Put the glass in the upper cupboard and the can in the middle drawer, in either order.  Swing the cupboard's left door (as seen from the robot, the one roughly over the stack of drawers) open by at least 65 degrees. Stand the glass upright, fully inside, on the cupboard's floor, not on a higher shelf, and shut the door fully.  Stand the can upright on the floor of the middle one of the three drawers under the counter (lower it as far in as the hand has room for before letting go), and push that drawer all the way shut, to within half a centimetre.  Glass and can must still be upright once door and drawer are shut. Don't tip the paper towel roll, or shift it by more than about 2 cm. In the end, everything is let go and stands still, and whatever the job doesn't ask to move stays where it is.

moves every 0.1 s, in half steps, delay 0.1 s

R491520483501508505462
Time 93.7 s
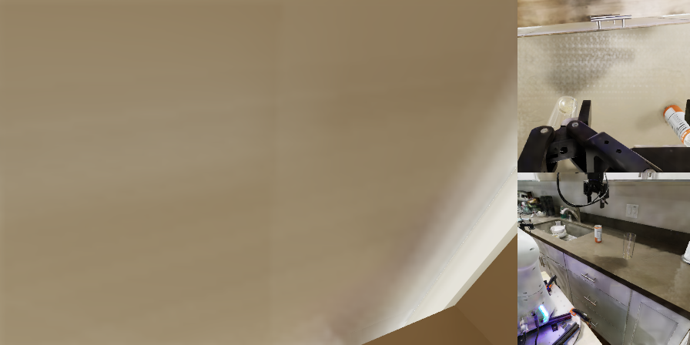C535 R485670502500600508474492596088e368605468

R481542465503516511462
R473560448504524516465
R467570438506530520475
R466572437506532520484
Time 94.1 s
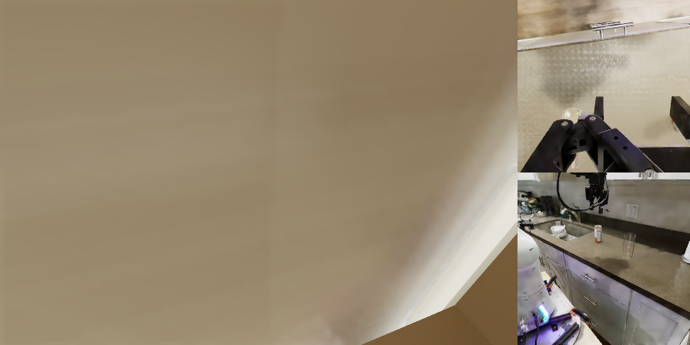C535 R483676497496600509481491598061e368605468

R474550458507524516494
R473550463508524514500
R473554463509526517500
R471564455510530518500
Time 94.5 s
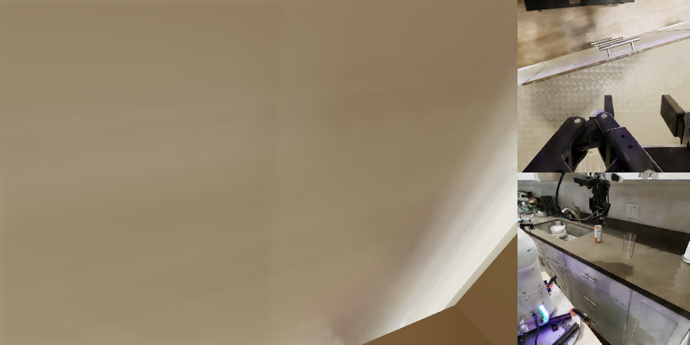C535 R479685489488599511494488599050e368605468

R470570449509534520500
R471574447511534521500
R474574449510534518500
R479576450510536518500
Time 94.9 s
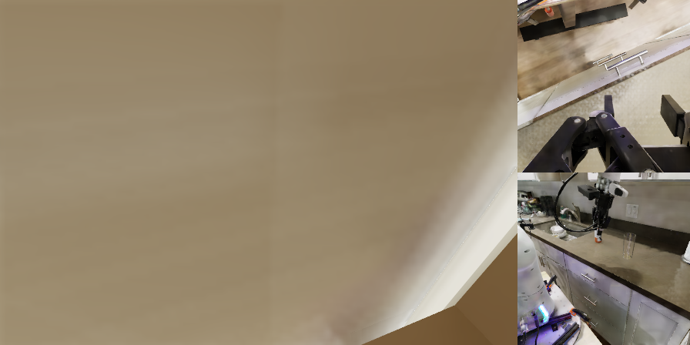C535 R474695481480596517510485598050e370605468

R481576451511536516500
R481576451511536516500
R481576451511536516500
R483578450513536517500
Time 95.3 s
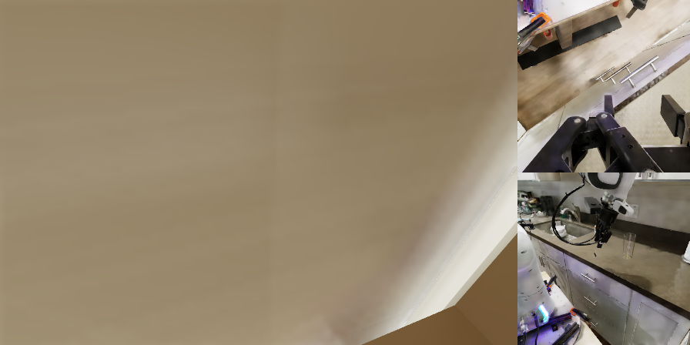C535 R470706472474593525528483595050e375604468

R485578451513536517500
R492556467509526512500
R495558466510526511500
R496562465510526511500
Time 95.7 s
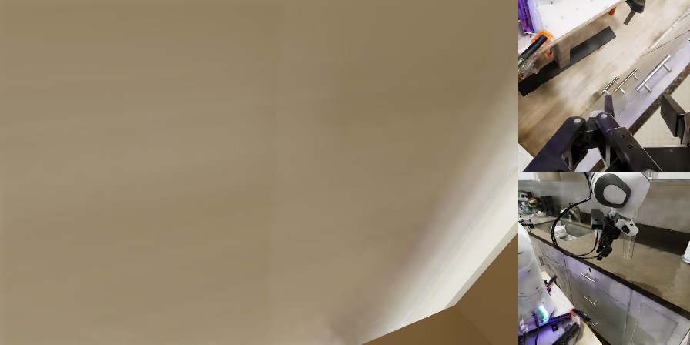C535 R466717465470589533543482588050e382603467

R493572458512530512500
R494560464511524509500
R495564462512524507500
R498570461515524507500
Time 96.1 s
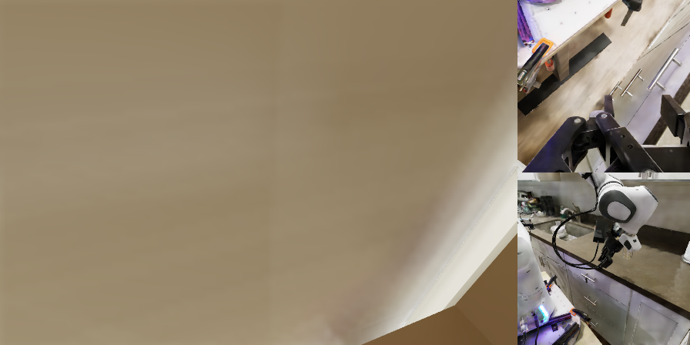C535 R464726459469586541555481581050e391602466

R498578457516528508500
R499564462513522506500
R503570460513522506500
R510572460514524504500
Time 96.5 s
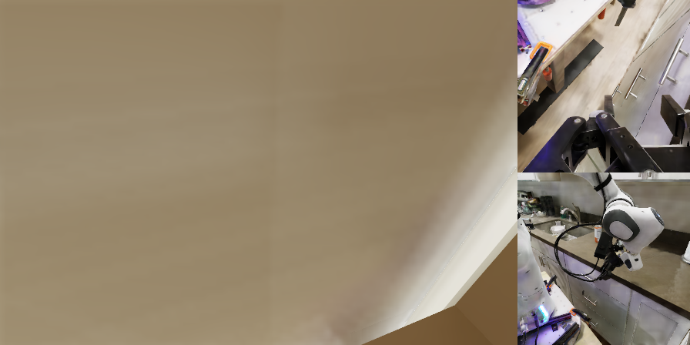C535 R462736455471581550566479572050e401604464

R514580454516526505500
R514568457514522504500
R519576458516522500500
R526582462518522497500
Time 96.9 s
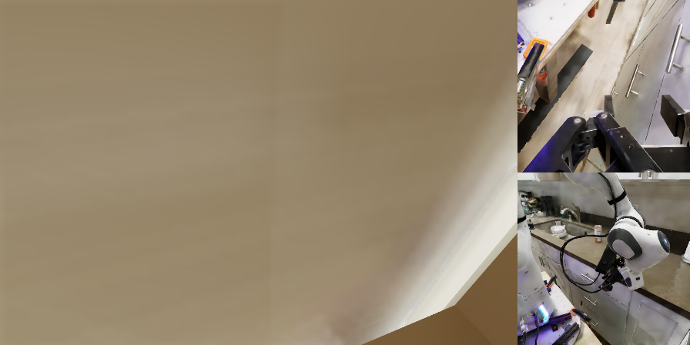C535 R462746450475577559574476562050e414607461

R531590460519524495500
R525574466515518495500
R529576471517518491500
R536578480522518487500
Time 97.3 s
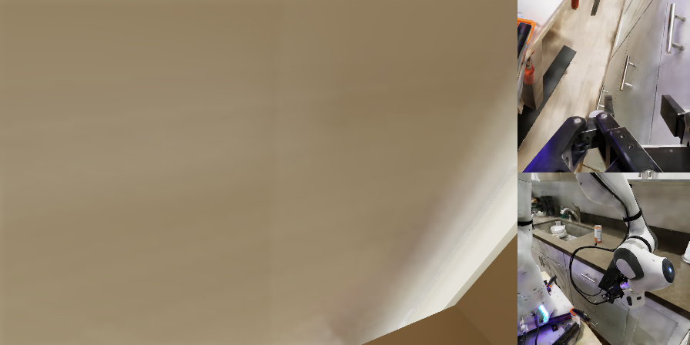C535 R464758446484572568580470551050e429614456

R544584485525520485500
R542592488529518483500
R540598492529516480500
R541602494530514478500
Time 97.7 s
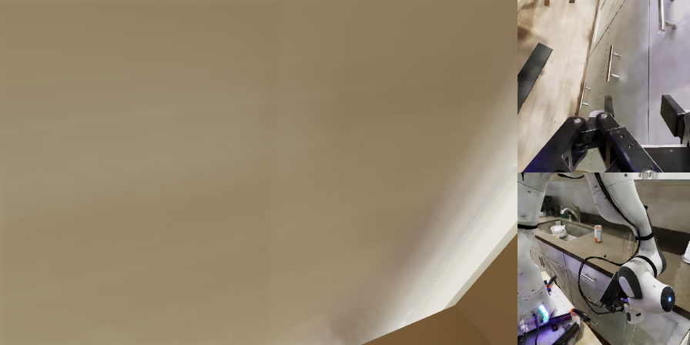C535 R469769444495565576582459540050e440624450

R534578497524512484500
R534576502523508481500
R535578507523508477500
R538584511525508473500
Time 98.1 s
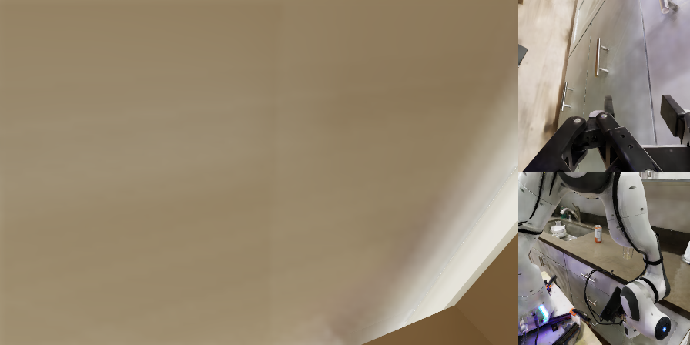C535 R471783445504556583580449531050e448637440

R528564508520506479500
R524570510520504479500
R524572515520502475500
R527578521522500471500
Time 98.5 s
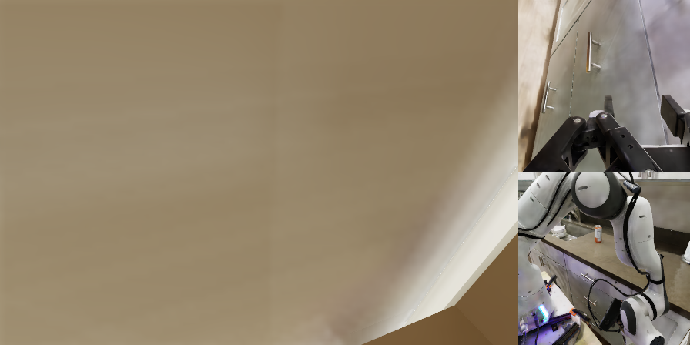C535 R473793447510548587575439525050e452650433

R523586528521498469500
R519592535522496467500
R518590536521496466500
R515588542521494466500
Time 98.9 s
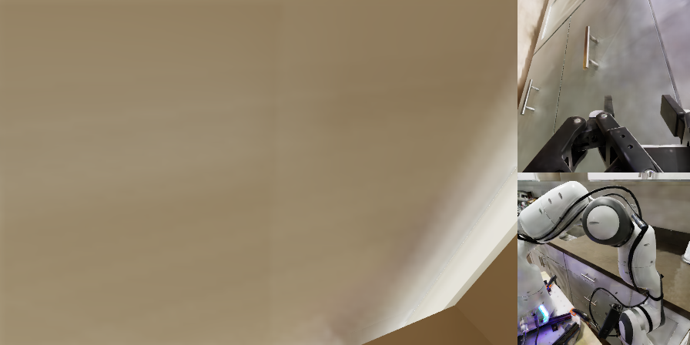C535 R474805453513538591566427521050e454665426

R515584544519494465500
R514580546519494465500
R513576552517496464500
R510572557516496465500
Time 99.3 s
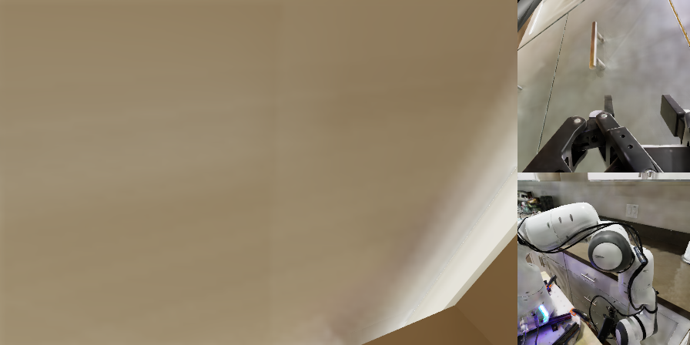C535 R474818461513529595552417518050e454681423

R506566560515498467500
R505558566514498469500
R502554569513500471500
R505536550511502478500
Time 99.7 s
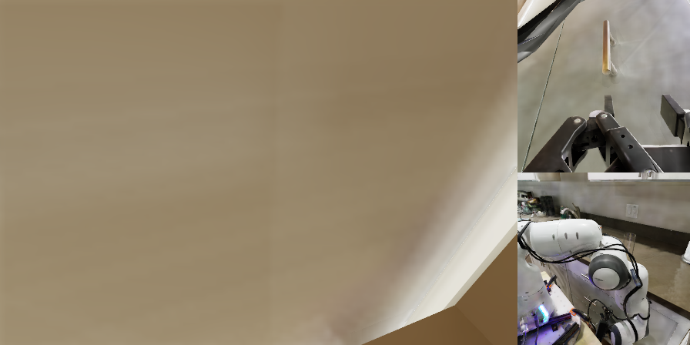C535 R473828471514521597539409514050e453694422

R506532553510504480500
R505530557507506481500
R509522543505506484500
R507522546504508486500
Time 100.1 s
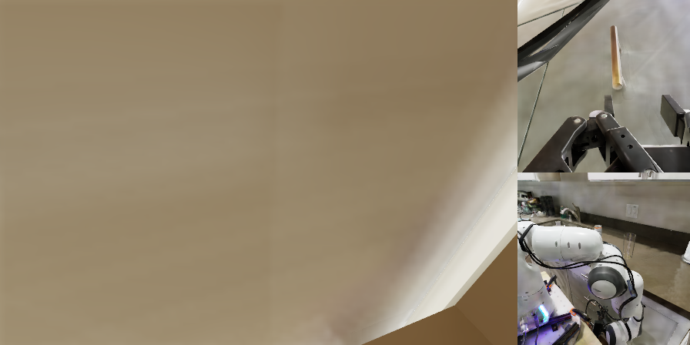C535 R472832481514515598530405510050e452702424

R508520545501508487500
R506518544501508487500
R507514535502508489500
R506512529500508493500
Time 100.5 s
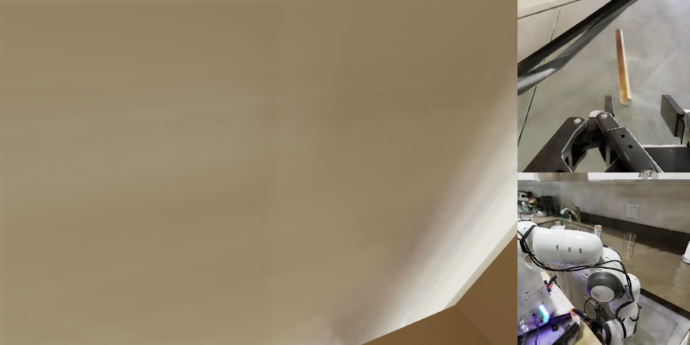C535 R471834488516512598525404508050e452706425

R506510525500508493500
R507508523499508495500
R506504520499508495500
R505504519499508495500
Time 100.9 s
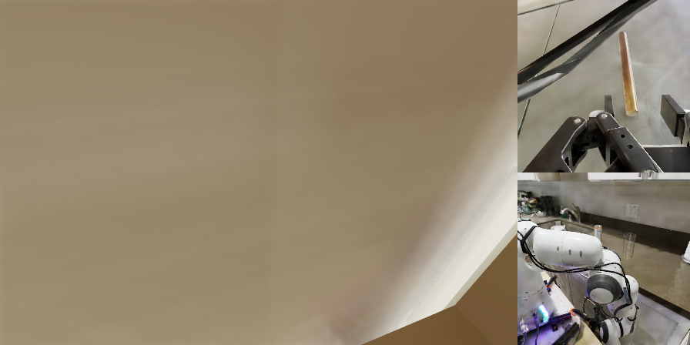C535 R471836492517511598523403507050e452708426

R503502518499508495500
R502502520499508497500
R502502515499508497500
R503500511499508497500
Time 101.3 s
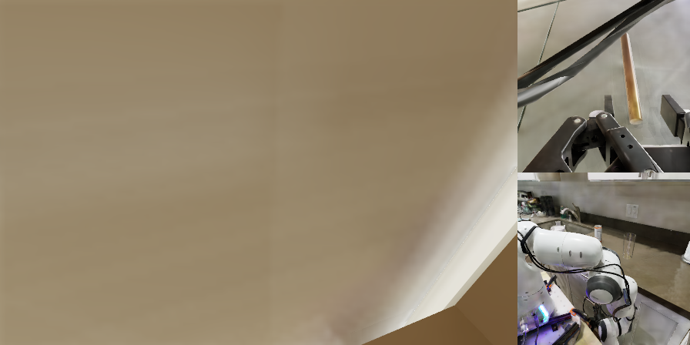C535 R471836495518511598521403507050e452709426

R504500505499506497500e503496502
R506498501498506499500e503494502
R504498500
hold
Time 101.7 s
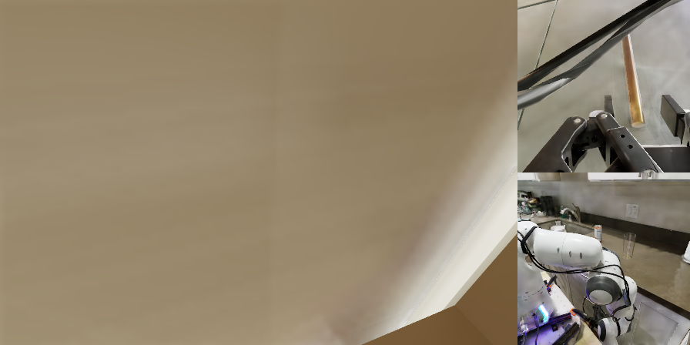C535 R471837496520510597521402506050e452710426

hold
hold
hold
hold
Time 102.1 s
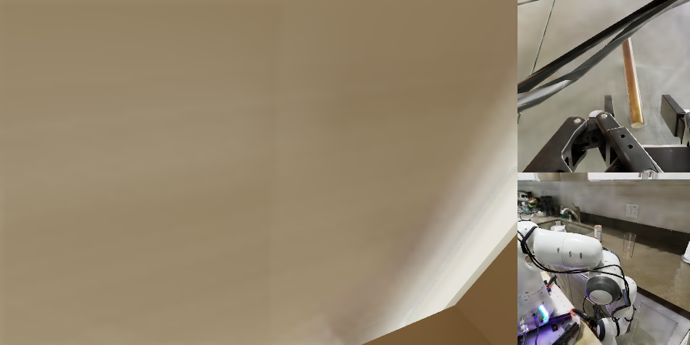C535 R471837496521510597521402506050e452710426

hold
R499498497498498499460
R500498500498498499460
R500498500498498499460
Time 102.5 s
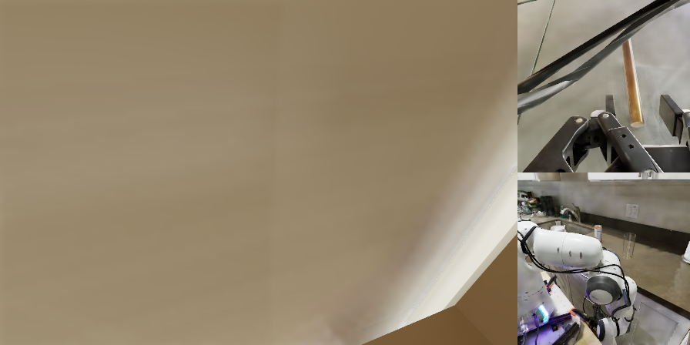C535 R471836496522511597520402506043e452709426

R499500502500500500463
R499500502500500500473
R499498502502500501482
R501494503503500499487
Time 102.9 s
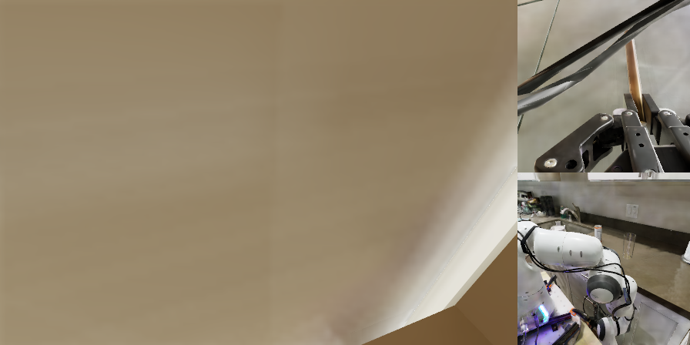C535 R471837496521512597521402508013e452709426

R501494503503500499487
R501494503503500499487
R501494503
R501494503
R501494503
R501494503
R486494496503498502490
R472494492
R456494487504494505490
R445494483503494507490
R448494485503494507490
R447496484501492505490
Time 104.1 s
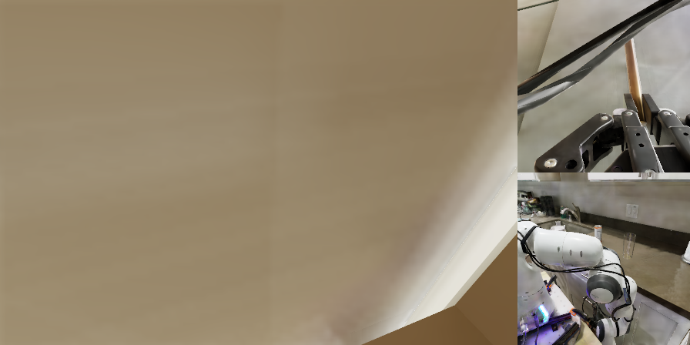C535 R469837495521512597522403507013e452709426

R448496485501490505490
R452496487501490505490
R458496489501490505490
R460496490502490504490
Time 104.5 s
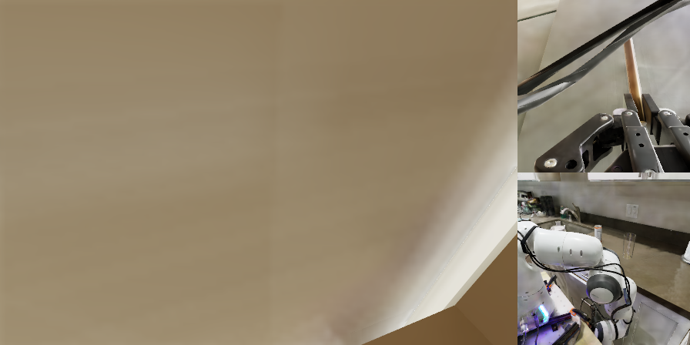C535 R464837494520512597523403507013e452709426

R460496490501490503490
R458496489500490504490
R458496489501490505490
R456496487501490505490
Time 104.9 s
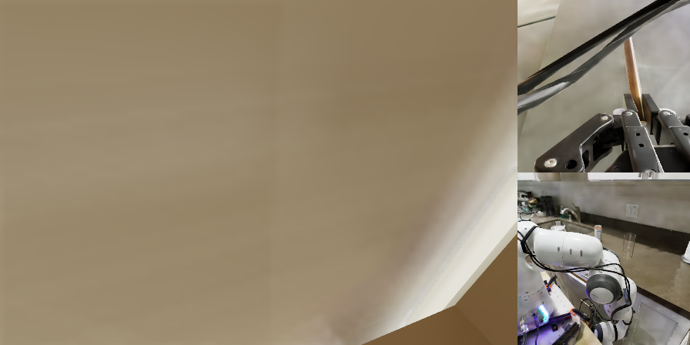C535 R462837493519512598524403507013e452709426

R460496490501490503490
R466496491501490503490
R472496492501492503490
R474496493501492503490
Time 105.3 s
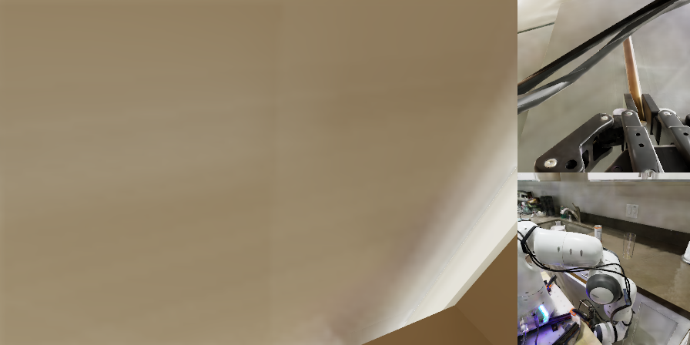C535 R460837492518512598525403507013e451709425

R475496494501492503490
R475496494501492503490
R477496495501492503490
R483496497
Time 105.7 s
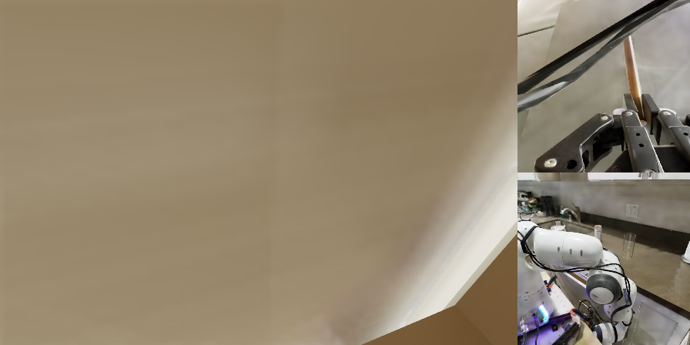C535 R459837492516512598525403508013e451709425

R489496498
R495496501
R499496502
R501496503
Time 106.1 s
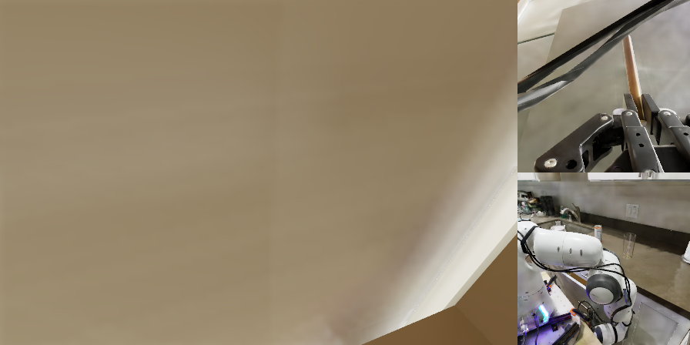C535 R457837491514512598525404508014e451709425

R502496504
R502496504500500500519
R502496504500500500519
R502496504500502500519
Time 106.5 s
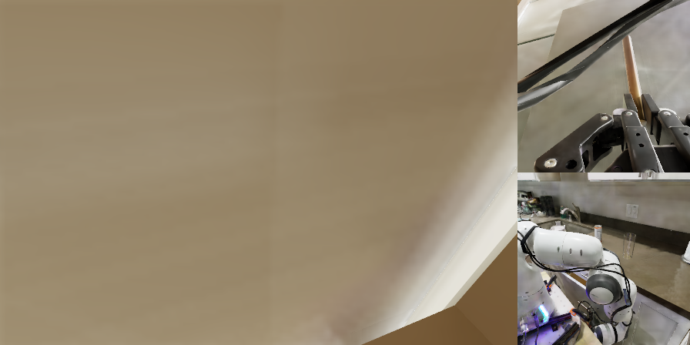C535 R456836491513511599525404508017e451708425

R513506498498504499511
R516514493496506500500
R515518490496506500500
R514518492496506500500
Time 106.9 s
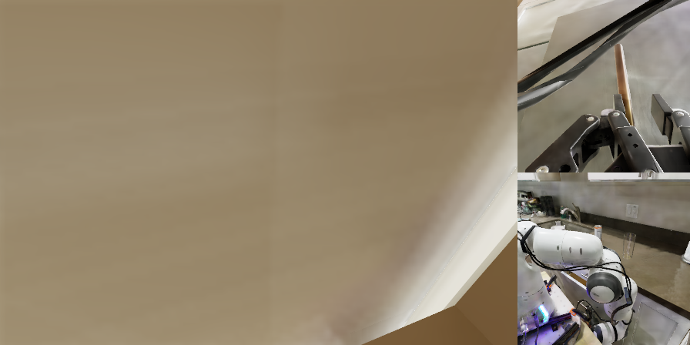C535 R455834492512510599525404507033e452707425

R513518494496506500500
R511516497
R507514500
R502510504
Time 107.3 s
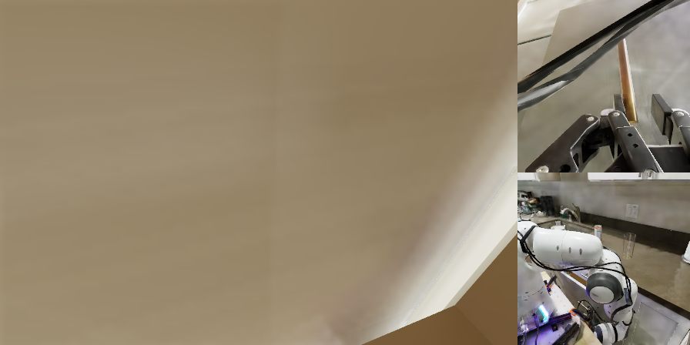C535 R457835491514512598526404508033e451707424

R500508504
R498508503
R496506502
R497504501
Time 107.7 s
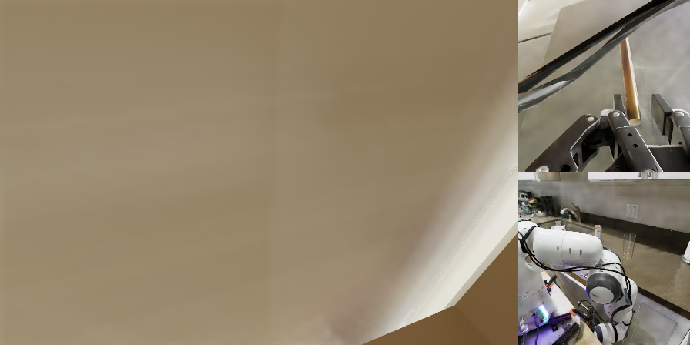C535 R457836491514512598526404508033e451708424

hold
hold
R505498480500492496500
R512498461500484496500
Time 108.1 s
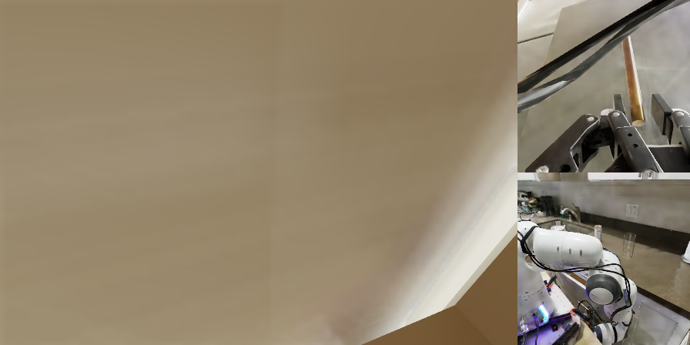C535 R457837491514512598525404508033e451708425

R514494443500478493500
R510488433500474493500
R505484430499474495500
R500478430496474495500
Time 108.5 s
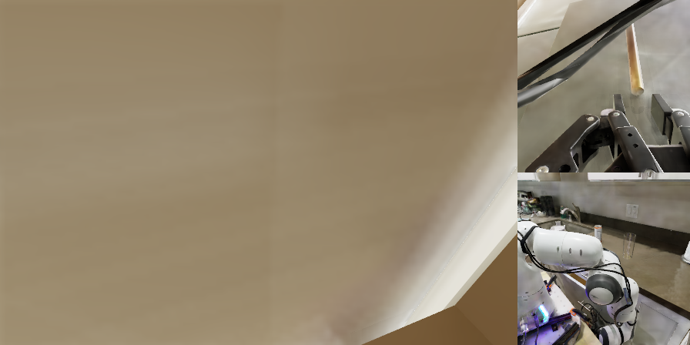C535 R461838484509514599520403512032e451708424

R499468425493474496468
R500458418489474495468
R499446413484478495470
R500436411481480493480
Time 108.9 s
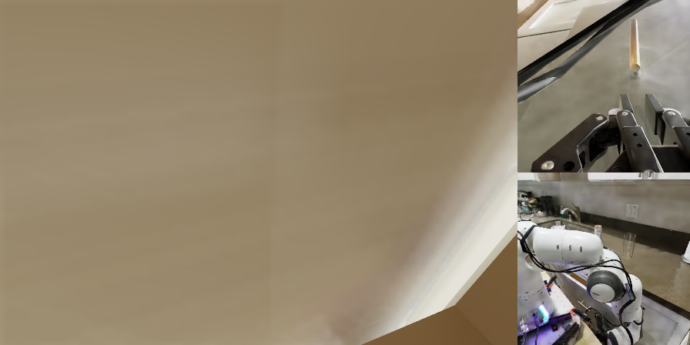C535 R463837472502519598514403518015e452705424

R495436427483484494490
R490424428477488491500e512384491
R485416425472490488500e510364492
R487402424467494485500
